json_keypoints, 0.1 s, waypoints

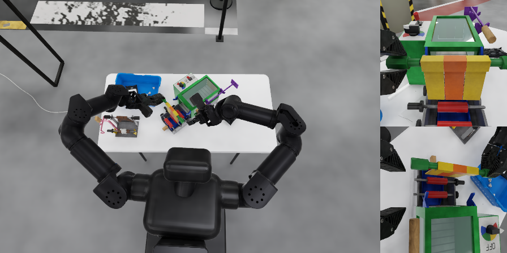R 421 -11 222, 25 39 -89, 71 -70 -11, 61. L 550 192 201, 51 -59 -62, -43 45 -78, 23. Camera -40 -22 1294, 36 2 -93, 6 -100 0
{"right": {"points": [390.9, -58.1, 328.5, 392.3, 17.1, 226.5, 449.6, -39.9, 217.7]}, "left": {"points": [488.4, 262.7, 275.8, 540.6, 201.6, 184.1, 559.2, 182.2, 217.7]}}

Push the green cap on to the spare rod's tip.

{"right": {"points": [474.1, -162.2, 248.6, 447.2, -101.6, 134.5, 530.4, -173.3, 129.7]}, "left": {"points": [531.4, 210.9, 273.8, 588.9, 145.0, 191.1, 597.4, 135.9, 206.7]}}
